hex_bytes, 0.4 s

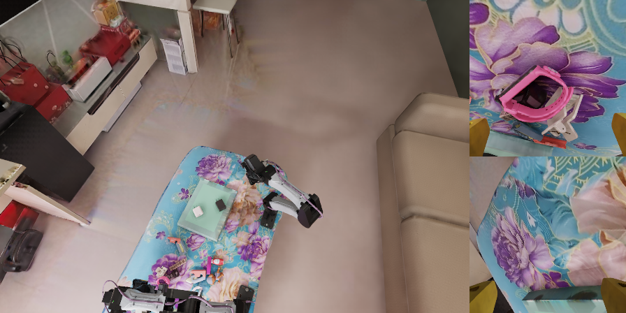R 70 1137 624, -30 80 51, 44 59 -68, 74. L -359 1205 78, 23 91 36, -97 18 16, 92. Camera 1269, 0 84 54, 100 0 0

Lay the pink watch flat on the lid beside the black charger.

80080080080080080037D8247DA8FE81A8027F5028
